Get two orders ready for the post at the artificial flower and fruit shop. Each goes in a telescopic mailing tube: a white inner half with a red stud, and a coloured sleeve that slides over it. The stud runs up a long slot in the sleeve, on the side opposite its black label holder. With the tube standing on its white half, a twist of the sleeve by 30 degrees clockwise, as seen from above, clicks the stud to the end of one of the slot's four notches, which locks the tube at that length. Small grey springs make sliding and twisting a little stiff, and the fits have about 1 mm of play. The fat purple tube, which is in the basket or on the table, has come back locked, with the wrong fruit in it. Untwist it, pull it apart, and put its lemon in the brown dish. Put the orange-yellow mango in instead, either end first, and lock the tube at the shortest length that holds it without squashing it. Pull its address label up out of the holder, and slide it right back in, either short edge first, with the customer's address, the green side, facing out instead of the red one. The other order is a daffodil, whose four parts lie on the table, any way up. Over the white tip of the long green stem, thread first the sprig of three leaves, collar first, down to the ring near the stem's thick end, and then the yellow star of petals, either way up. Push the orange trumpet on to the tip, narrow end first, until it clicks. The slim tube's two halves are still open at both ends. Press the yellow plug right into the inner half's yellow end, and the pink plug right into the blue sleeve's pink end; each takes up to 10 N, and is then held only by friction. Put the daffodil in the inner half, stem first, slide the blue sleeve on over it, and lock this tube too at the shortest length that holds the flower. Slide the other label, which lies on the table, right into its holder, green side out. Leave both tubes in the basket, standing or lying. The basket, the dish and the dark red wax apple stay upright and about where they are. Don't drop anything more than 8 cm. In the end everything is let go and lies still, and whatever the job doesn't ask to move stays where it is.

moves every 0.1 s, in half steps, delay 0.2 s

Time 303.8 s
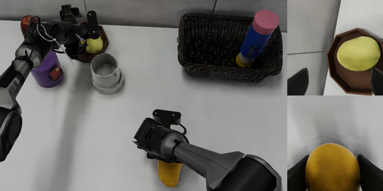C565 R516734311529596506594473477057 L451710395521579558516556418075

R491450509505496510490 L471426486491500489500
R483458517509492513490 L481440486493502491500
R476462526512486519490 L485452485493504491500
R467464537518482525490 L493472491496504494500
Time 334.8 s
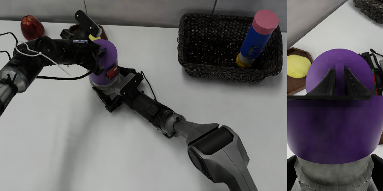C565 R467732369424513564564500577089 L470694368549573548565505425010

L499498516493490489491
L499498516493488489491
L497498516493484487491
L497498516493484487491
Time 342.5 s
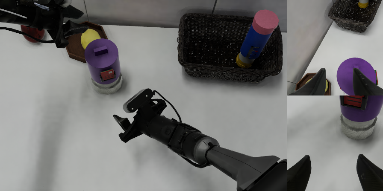C565 R484713334441560553572509569055 L462669372567566533534512407032

R499432532492534481500
R491428543493538485500
R490436543493540491500
R491452541495534490500
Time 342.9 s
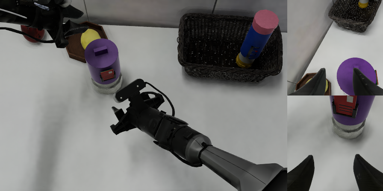C565 R482703338456568559582504557051 L462669372567566533534512407032

R498476528495524490500
R500488526497518492500
R496490524498516494500
R494490525498516496500
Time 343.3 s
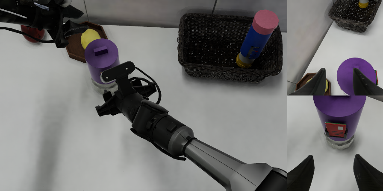C565 R479697344466570563589502545051 L462669372567566533534512407032

R496490522500514496500
R499492518500512496500
R501496516500510496500
R501500516500508496500
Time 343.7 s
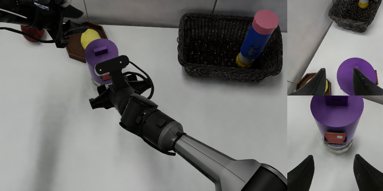C565 R477695347471571565592502539051 L462669372567566533534512407032

R499502518500508498500
R500502520500506498500
R501500516500506498500
R505498512
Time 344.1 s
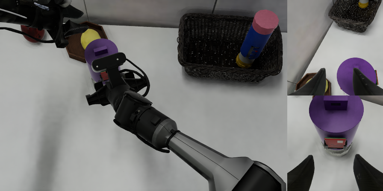C565 R475696349473571565593502536051 L462669372567566533534512407032

R509498507
R508498505
R508498505
R508500505
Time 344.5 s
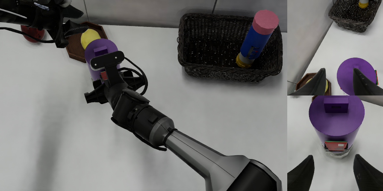C565 R475696349473571566593502536051 L462669372567566533534512407032

R508500505
R506500503
R504500504
hold
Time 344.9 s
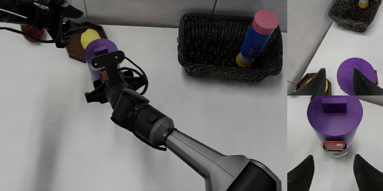C565 R476696350475571566594501535051 L462669372567566533534512407032

hold
R495512512502504500500
R490522519504506500500
R492524519504506500500
R494524519
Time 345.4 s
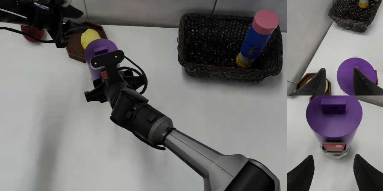C565 R475697351476570567594501533051 L462669372567566533534512407032

R491518517
R491512517
R491510515
R493506511
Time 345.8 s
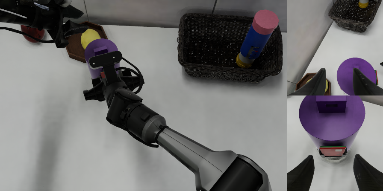C565 R474702354478570568595499531051 L462669372567566533534512407032

R493506511502500502500
R493506513
R493508515
R495504510
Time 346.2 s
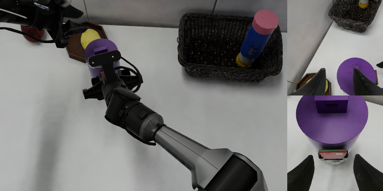C565 R474703355479570568595499531051 L462669372567566533534512407032

R495500506
R494496502
R494496502
R494496502
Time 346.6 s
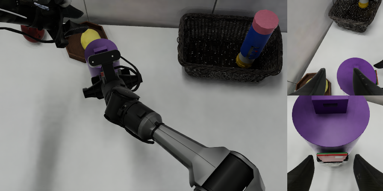C565 R474705356479570568595499530051 L462669372567566533534512407032

R494496502
R496498502502498502474
R498498502502498502474
R500500500500500502487
R500502500500500500492
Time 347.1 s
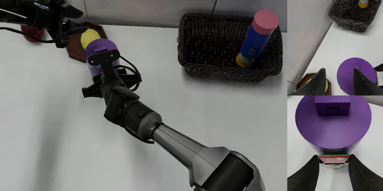C565 R473704357478569568595499531033 L462669372567566533534512407032

R502502500500500500492
R500502500500500500492
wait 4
R502490498
R502480498
R502470498
R502462496
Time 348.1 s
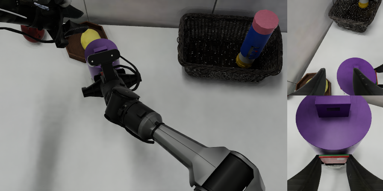C565 R473704357478569569595500531033 L462669372567566533534512407032

R502452496
R502446496
R503440494
R503440490
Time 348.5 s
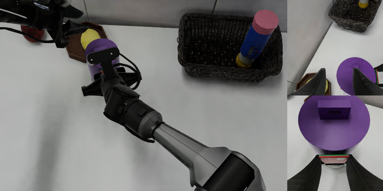C565 R473701357478570568595499531033 L462669372567566533534512407032

R506450477
R509464467
R509476461
R507486463
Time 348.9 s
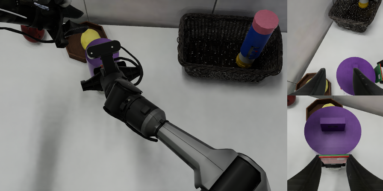C565 R474693356477568569595500531033 L462669372567566533534512407032

R507490469
R508490473
R508490475
R506490475
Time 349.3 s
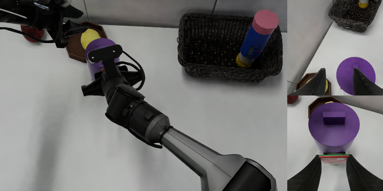C565 R475692352478569569595500531033 L462669372567566533534512407032

R506488475
R504490480
R501490486
R499492490
